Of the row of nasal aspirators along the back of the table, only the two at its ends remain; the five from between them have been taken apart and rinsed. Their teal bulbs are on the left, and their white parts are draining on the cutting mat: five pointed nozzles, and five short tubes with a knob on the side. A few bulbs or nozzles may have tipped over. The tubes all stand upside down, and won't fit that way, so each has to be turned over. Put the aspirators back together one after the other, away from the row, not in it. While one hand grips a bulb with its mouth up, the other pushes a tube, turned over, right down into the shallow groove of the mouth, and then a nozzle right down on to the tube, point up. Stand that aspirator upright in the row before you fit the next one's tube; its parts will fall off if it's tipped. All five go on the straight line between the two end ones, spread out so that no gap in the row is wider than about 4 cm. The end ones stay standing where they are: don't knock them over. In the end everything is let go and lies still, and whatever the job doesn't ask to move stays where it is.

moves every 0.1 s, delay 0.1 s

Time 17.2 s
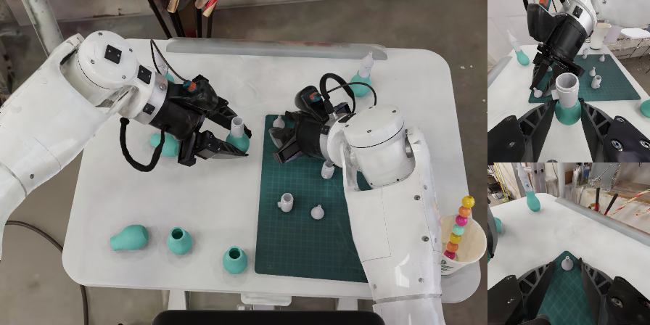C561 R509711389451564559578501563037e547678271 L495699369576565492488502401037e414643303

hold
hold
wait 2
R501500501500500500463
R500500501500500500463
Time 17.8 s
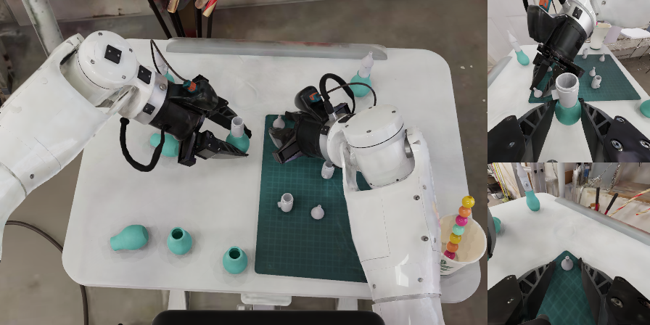C561 R509711390451564559578501563023e547678271 L495699369576565492488502401037e414643303

R500500501500500500477
R500500500500500500481
R500499500500500500481
R500499500500500500481
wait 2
R500497500
R500495500
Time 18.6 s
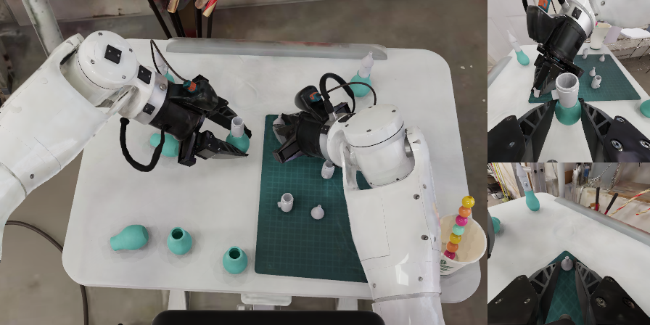C561 R509711390451564559578501563020e547678271 L495699369576565492488502401037e414643303

R498486496502499501490
R497477492503498502490
R492467483504495505490
R487458476506492507490
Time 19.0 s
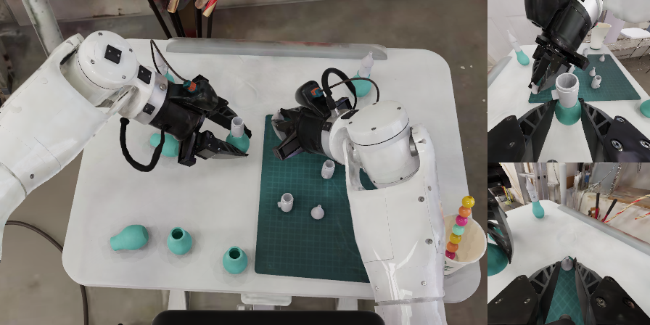C561 R506701386446560560575501566020e548678269 L495699369576565492488502401037e414643303

R485454469508491509490
R483453465508490511490
R484457466507490510490
R486461470507491509490
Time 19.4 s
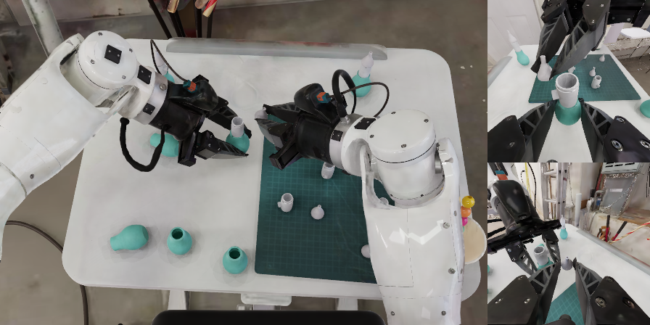C561 R499682374431544557565503576020e549680262 L495699369576565492488502401037e414643303

R488475479505494507490e493502488
R490487487503496505490e491501492
R492497495501498503490
R495503500
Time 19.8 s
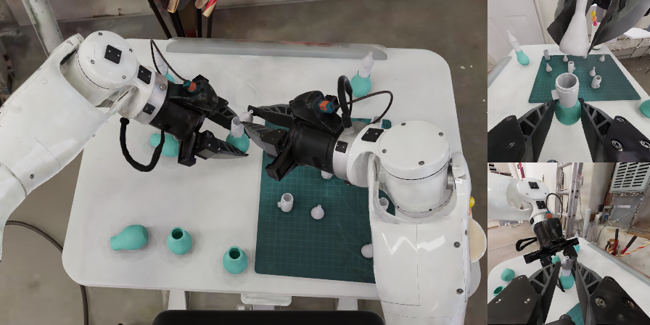C561 R494674368424536554559503581020e547681259 L495699369576565492488502401037e414643303

R497505501
R498504500
R499503500
R499502499
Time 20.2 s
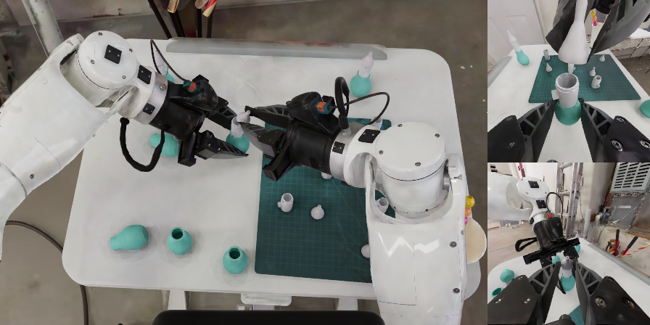C561 R494675369424536554559503581020e546681259 L495699369576565492488502401037e414643303

R499501499
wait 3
R498503501
R497505502
R496505502
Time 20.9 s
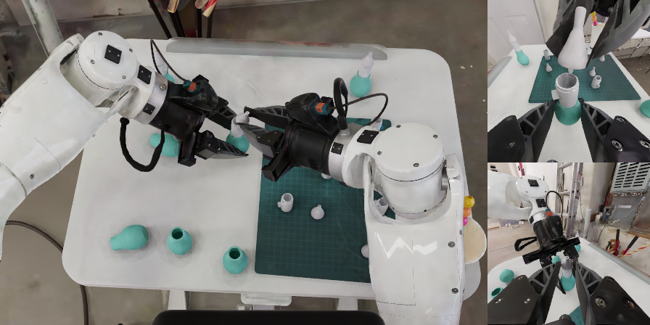C561 R493677369424536554559503581020e546681259 L495699369576565492488502401037e414643303

R497503502
R497502502
R498500503
R497500503
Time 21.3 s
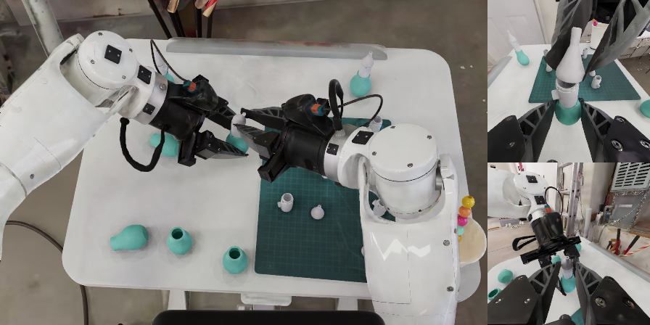C561 R492678370424535554559504581020e546681260 L495699369576565492488502401037e414643303

R498500503499500498490
R498501502496500493490
R499500501493500489490
R499499501493499488490
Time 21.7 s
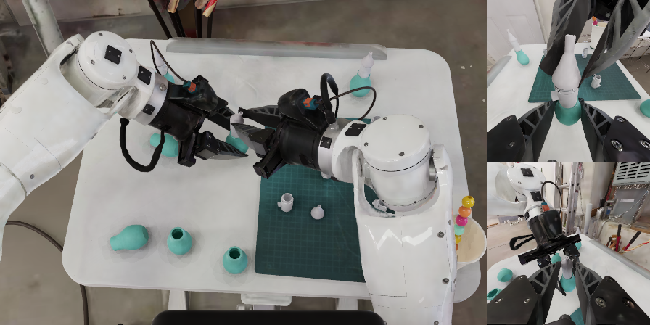C561 R491679370427546552560505580020e547680264 L495699369575565492488502401037e414643303

R499498502494499488490
R500499502495499490490
R500499501496499491490
R502502501497500494490e500496511
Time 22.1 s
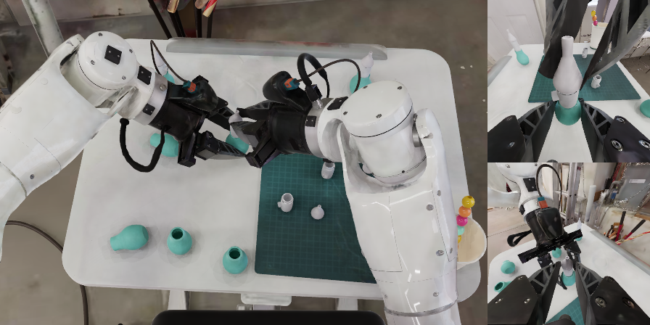C561 R491679370435560546560504580020e552678272 L495699369576565492488502401037e414643303

R502501501499500497490e496498505
hold
R501502500
hold
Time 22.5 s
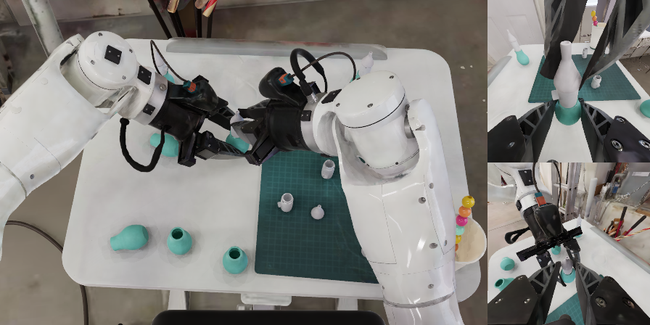C561 R491679370436562545560503580020e552677274 L495699369576565492488502401037e414643303

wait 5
R501501500500500499523
R501501500500500499523
R500500500500500500518
hold
hold
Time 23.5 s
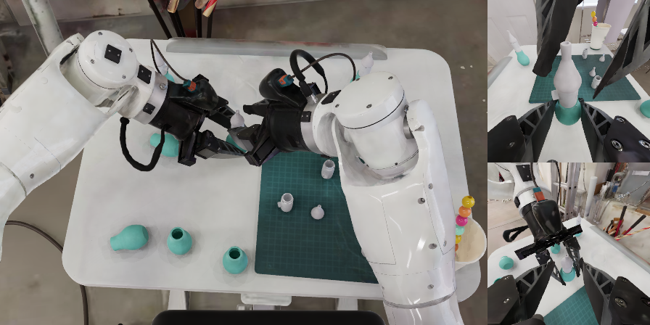C561 R492680370437563545560503580041e552677273 L495698369576565493488502401037e414643303

R500498500
R500498500
R501498499
R502497498
R511496495
R518496492
R532502497501499500500
